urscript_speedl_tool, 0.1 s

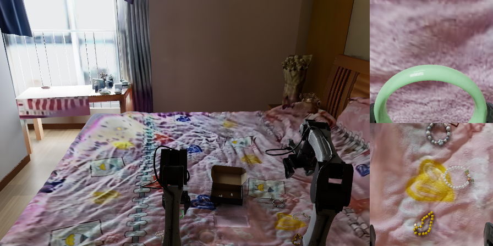R 451 613 1021, -5 93 35, 98 -1 18, 86. L -41 840 1078, -4 100 -3, 100 5 7, 77. Camera 897, 0 36 93, 100 0 0

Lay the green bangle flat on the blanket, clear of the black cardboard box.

speedl(in_tool([-0.014, 0.041, 0.126, 0.04, -0.29, -0.24]), a=5) # right
rq_move(36) # right
speedl(in_tool([-0.059, 0.097, -0.071, 0.01, 0.04, -0.01]), a=5) # left
rq_move(68) # left
